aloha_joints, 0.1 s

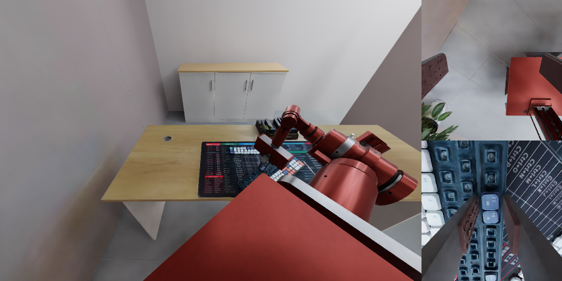R joints 103 -24 -84 -112 71 111 -67, 285 -548 45, 11 -1 -99, 99 -8 11, 24. L joints -123 -87 102 -110 -15 142 -20, 445 412 78, -2 0 -100, 0 -100 0, 94. Torso joints 589. Base. Head -40 40. Camera 93 -36 631, 59 -49 -64, -65 -76 0
[-2.143, -1.526, 1.785, -1.915, -0.258, 2.470, -0.358, 1.00, 1.804, -0.425, -1.459, -1.950, 1.232, 1.938, -1.175, 0.25, 0.589, 0.000, 0.000, 0.000, -0.696, 0.698]

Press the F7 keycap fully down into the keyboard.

[-2.143, -1.526, 1.785, -1.915, -0.258, 2.470, -0.358, 1.00, 1.825, -0.424, -1.455, -1.954, 1.251, 1.966, -1.169, 0.24, 0.589, 0.000, 0.000, 0.001, -0.695, 0.696]
